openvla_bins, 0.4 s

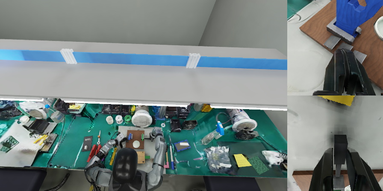R 69 398 1066, -20 65 73, -2 75 -66, 14. L -160 397 1054, 67 1 74, 57 64 -52, 0. Camera 1090, 2 -64 -76

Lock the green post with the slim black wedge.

128 127 129 128 129 129 0 128 128 128 128 128 128 0
